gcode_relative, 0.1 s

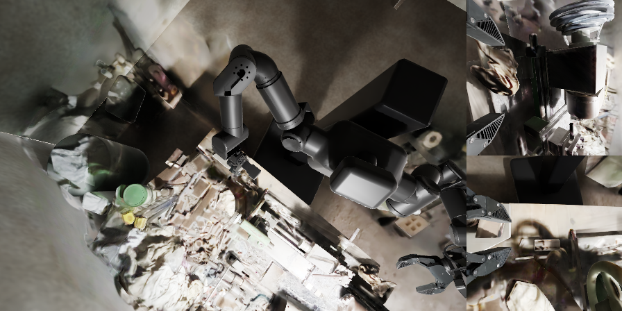R 183 -325 82, 5 28 -96, 98 -19 -1, 45. L 262 445 232, 74 -30 -60, -37 -93 1, 108. Camera 278 -325 1176, -12 -6 -99, -49 87 1

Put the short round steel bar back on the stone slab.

T1 G91 G1 X8.9 Y14.0 Z-4.8 A0.0 B0.0 C0.2 S45.0
